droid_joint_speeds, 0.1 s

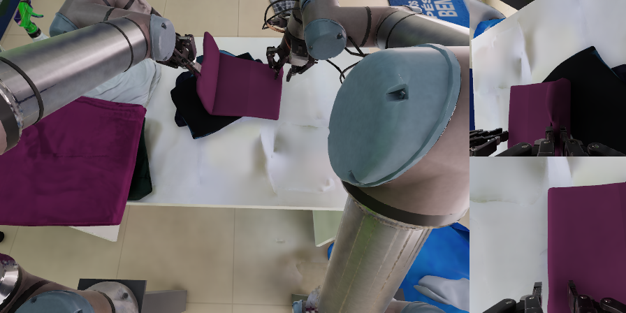R joints 91 -59 90 -121 -82 8, 654 -119 74, 2 14 -99, 11 98 14, 32. L joints 75 -68 97 -124 -126 -8, 597 127 164, -7 -59 -81, 10 80 -59, 9. Camera 76 -3 749, 41 3 -91, 3 -100 -2

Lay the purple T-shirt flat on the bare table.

[0.00, 0.01, 0.00, -0.01, 0.00, 0.00, 0.65, 0.00, 0.00, 0.00, 0.00, 0.00, 0.00, 1.00]
